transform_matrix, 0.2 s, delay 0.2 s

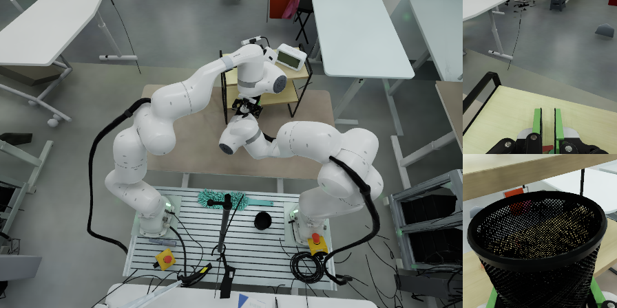R 491 -80 230, 92 -34 -20, -35 -94 0, 80. L 635 -18 366, 82 44 -37, 47 -88 0, 12. Camera -232 -16 1139, 42 2 -91, 5 -100 0
right matrix: 0.186 -0.348 0.919 0.491 -0.069 -0.937 -0.341 -0.080 0.980 0.000 -0.199 0.230; gripper: 0.080
left matrix: 0.328 0.468 0.820 0.635 0.170 -0.884 0.436 -0.018 0.929 -0.004 -0.369 0.366; gripper: 0.012

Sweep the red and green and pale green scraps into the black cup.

right matrix: 0.186 -0.346 0.919 0.491 -0.069 -0.938 -0.339 -0.080 0.980 -0.001 -0.199 0.230; gripper: 0.039
left matrix: 0.328 0.462 0.824 0.620 0.170 -0.887 0.429 -0.024 0.929 -0.001 -0.369 0.356
